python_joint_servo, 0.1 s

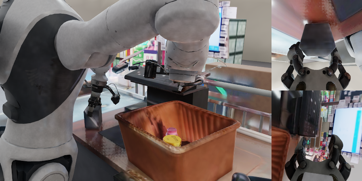R joints -84 21 72 -131 -84 14 -4, 429 -203 314, 73 64 -24, 23 10 97, 82. L joints -24 -60 43 -113 -21 25 -61, 269 184 71, -18 19 -97, -71 -71 0, 95. Camera -317 -750 483, 66 70 -27, 72 -69 -1
right.servo_j([-1.462, 0.358, 1.251, -2.285, -1.467, 0.244, -0.073])
right.gripper.move(0.082)
left.servo_j([-0.413, -1.046, 0.749, -1.972, -0.361, 0.429, -1.063])
left.gripper.move(0.095)

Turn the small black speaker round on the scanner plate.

right.gripper.move(0.083)
left.servo_j([-0.411, -1.048, 0.749, -1.972, -0.361, 0.433, -1.063])
left.gripper.move(0.121)
